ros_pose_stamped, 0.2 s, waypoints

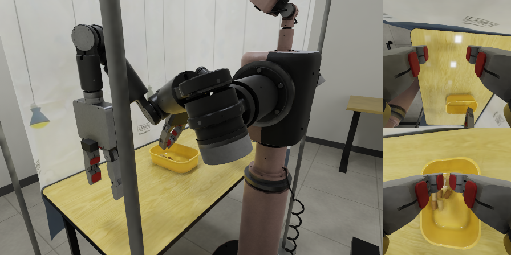R 531 -34 75, 42 15 -90, -1 -99 -17, 23. L 349 419 161, 2 -1 -100, 100 -2 2, 104. Camera -193 736 561, 55 -76 -34, -81 -59 0
right_pose: {position: {x: 0.5314, y: -0.0339, z: 0.0752}, orientation: {x: -0.973, y: 0.024, z: -0.213, w: 0.082}}
right_gripper: {position: 0.0228}
left_pose: {position: {x: 0.3490, y: 0.4191, z: 0.1612}, orientation: {x: 0.713, y: 0.701, z: 0.003, w: 0.008}}
left_gripper: {position: 0.1041}

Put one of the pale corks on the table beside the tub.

right_pose: {position: {x: 0.5444, y: -0.0428, z: 0.0533}, orientation: {x: -0.973, y: 0.031, z: -0.223, w: 0.058}}
right_gripper: {position: 0.0276}
left_pose: {position: {x: 0.3491, y: 0.4191, z: 0.1613}, orientation: {x: 0.712, y: 0.702, z: 0.003, w: 0.009}}
left_gripper: {position: 0.1060}
